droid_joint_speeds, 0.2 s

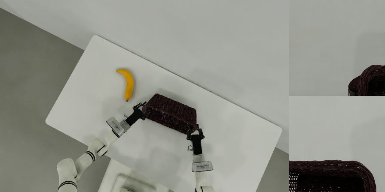R joints 16 109 -136 -49 34 -45 6, 466 -129 128, 88 48 -3, 47 -88 -8, 32. L joints -14 -111 135 45 -37 48 -8, 472 140 135, 90 -43 -2, -42 -90 8, 32. Camera 392 124 1292, 11 4 -99, 38 -92 0

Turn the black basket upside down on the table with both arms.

[-0.21, -0.26, 0.05, -0.96, 0.51, 0.92, -0.50, 0.44, 0.31, 0.21, -0.22, 1.02, -0.21, -1.03, 0.42, 0.45]
